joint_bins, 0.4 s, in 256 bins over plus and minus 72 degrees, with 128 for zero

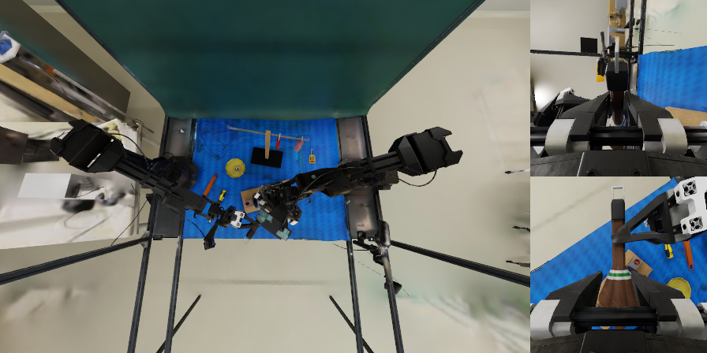R joints 16 6 -3 16 58 -47, -177 -5 265, -35 42 -84, 57 80 16, 38. L joints -33 -4 40 149 26 -72, -223 38 243, -33 -92 -22, -4 25 -97, 15. Camera -158 7 802, 20 0 -98, 1 -100 0

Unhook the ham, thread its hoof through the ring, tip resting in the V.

128 128 128 127 128 128 161 128 128 128 128 128 128 0
